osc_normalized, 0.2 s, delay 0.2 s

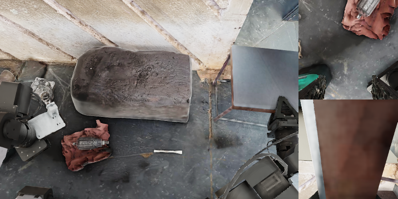R 320 -426 197, 100 3 1, 1 -2 -100, 28. L 159 231 204, 19 3 -98, -75 -63 -17, 51. Camera -55 -81 963, 42 3 -91, 7 -100 0

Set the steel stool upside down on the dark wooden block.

[-0.001, 0.000, 0.062, -0.038, -0.002, 0.012, 1.00, 0.000, 0.000, 0.000, 0.000, 0.000, 0.000, -0.11]
